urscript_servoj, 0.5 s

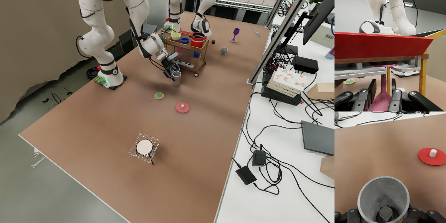R joints 6 17 30 -145 -113 134 152, 464 -310 66, 74 -19 -65, -26 -97 -1, 63. L joints 19 58 -54 -120 -69 123 152, 340 6 166, -39 -92 8, -92 40 1, 29. Camera 825 -1088 780, -30 52 -80, 87 49 -1
servoj([0.0965, 0.3050, 0.5188, -2.5351, -1.9655, 2.3386, 2.6469]) # right
rq_move(72) # right
servoj([0.3301, 1.0205, -0.9360, -2.0947, -1.2038, 2.1553, 2.6521]) # left
rq_move(170) # left

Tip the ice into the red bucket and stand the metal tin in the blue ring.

servoj([0.1046, -0.0570, 0.5711, -2.6076, -1.5791, 2.5097, 2.3262]) # right
rq_move(190) # right
servoj([0.5006, 0.8476, -0.9000, -2.1875, -1.0667, 2.0959, 2.5433]) # left
rq_move(103) # left
